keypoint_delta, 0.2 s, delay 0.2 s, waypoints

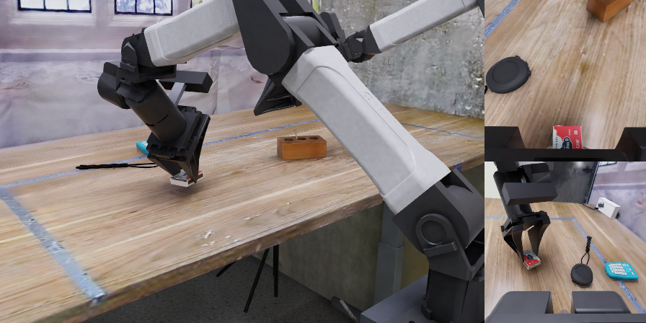R 35 202 991, -90 31 -29, -36 -18 92, 0. L -105 291 849, 34 71 62, 88 -1 -48, 35. Camera 321, 0 30 95, 100 0 0

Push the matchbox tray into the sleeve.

R501500501500502501500503501 L497525497534496481478504511
